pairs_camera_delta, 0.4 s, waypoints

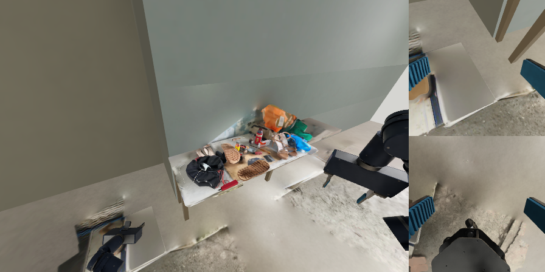R 503 206 510, 12 77 62, 72 36 -59, 92. L -416 535 833, 0 19 98, 100 -3 1, 91. Base. Camera 758, 0 -85 -53

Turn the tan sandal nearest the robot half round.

R: position x=+0 y=+0 z=+0 rotation rx=+0.1 ry=+0.0 rz=+0.1 | L: position x=+0 y=+0 z=+0 rotation rx=-0.1 ry=-0.1 rz=+0.1 | base forward=+18 left=-8 turn_left=+1.7
